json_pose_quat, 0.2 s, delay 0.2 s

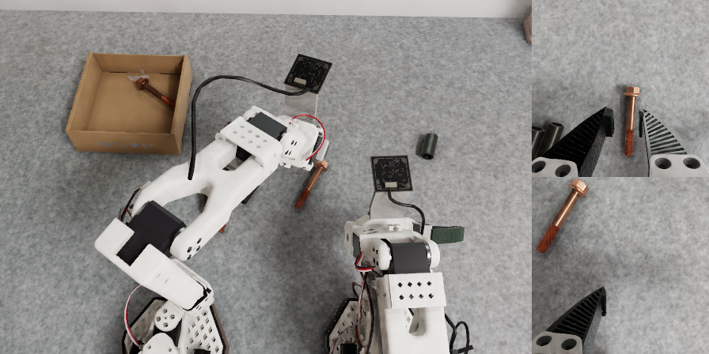R 119 -118 45, 48 3 -88, 2 -100 -2, 111. L 207 -42 92, 41 -30 -86, -43 -90 11, 20. Camera -64 5 566, 44 2 -90, 1 -100 -2
{"right": {"position": [0.119, -0.118, 0.045], "rotation": [0.014, -0.968, -0.006, -0.249], "gripper": 0.111}, "left": {"position": [0.207, -0.042, 0.092], "rotation": [0.108, 0.944, -0.200, 0.241], "gripper": 0.020}}

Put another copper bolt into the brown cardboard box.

{"left": {"position": [0.195, -0.051, 0.049], "rotation": [0.108, 0.939, -0.228, 0.233], "gripper": 0.021}}
